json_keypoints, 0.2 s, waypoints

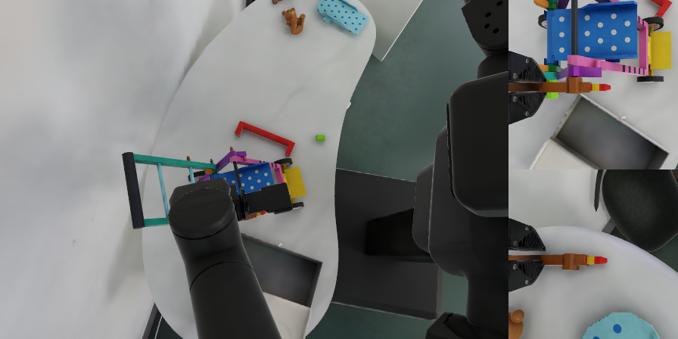R 389 -683 23, 29 2 -96, -51 85 -14, 12. L 404 110 234, 1 0 -100, -43 90 0, 12. Camera 329 160 963, 5 -23 -97, -98 -21 0
{"right": {"points": [354.8, -684.9, 137.8, 397.7, -696.7, 25.2, 381.2, -669.4, 20.6]}, "left": {"points": [403.4, 110.2, 353.7, 397.2, 124.6, 233.7, 410.8, 95.7, 233.8]}}

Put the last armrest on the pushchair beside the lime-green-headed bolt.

{"right": {"points": [354.8, -679.8, 153.3, 394.3, -686.5, 39.7, 384.1, -669.6, 36.9]}, "left": {"points": [403.4, 110.1, 353.8, 399.6, 119.3, 233.8, 408.1, 101.3, 233.8]}}
